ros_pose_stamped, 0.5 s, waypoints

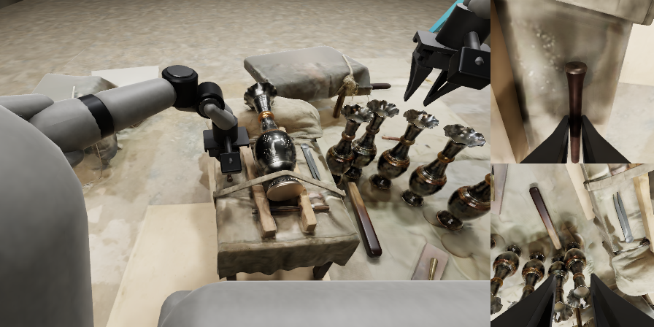R 445 -245 510, 4 9 -100, 34 94 10, 30. L 497 105 287, 0 1 -100, -17 99 1, 11. Base. Camera 63 61 732, 70 0 -71, 0 -100 0
right_pose: {position: {x: 0.4451, y: -0.2454, z: 0.5101}, orientation: {x: 0.173, y: 0.984, z: 0.046, w: 0.011}}
right_gripper: {position: 0.0301}
left_pose: {position: {x: 0.4974, y: 0.1054, z: 0.2867}, orientation: {x: -0.084, y: 0.996, z: 0.006, w: 0.002}}
left_gripper: {position: 0.0109}
base: {forward: 0.0000, left: 0.0000, turn_left: 0.000}

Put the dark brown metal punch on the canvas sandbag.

right_pose: {position: {x: 0.4447, y: -0.2458, z: 0.5098}, orientation: {x: 0.176, y: 0.983, z: 0.042, w: 0.009}}
left_pose: {position: {x: 0.4962, y: 0.1081, z: 0.3377}, orientation: {x: -0.084, y: 0.996, z: 0.004, w: 0.000}}
left_gripper: {position: 0.0000}
base: {forward: 0.0000, left: 0.0000, turn_left: 0.001}
